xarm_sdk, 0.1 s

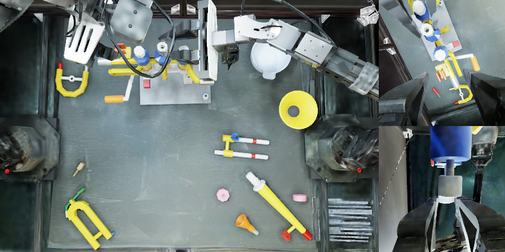R 211 38 303, 2 92 -40, -100 -1 -6, 20. L 204 114 352, -4 -30 -95, -95 32 -6, 48. Camera 1 -5 857, 8 -2 -100, 0 -100 2
right.set_servo_cartesian([210.5, 37.6, 302.6, -170.8, 66.2, -81.1])
right.set_gripper_position(277)
left.set_servo_cartesian([204.4, 114.0, 352.0, -176.3, -17.4, -109.5])
left.set_gripper_position(653)

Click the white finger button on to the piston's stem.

right.set_servo_cartesian([209.3, 24.8, 317.1, -149.7, 63.4, -61.5])
right.set_gripper_position(0)
left.set_servo_cartesian([204.4, 113.8, 352.2, -176.3, -17.3, -109.6])
left.set_gripper_position(663)
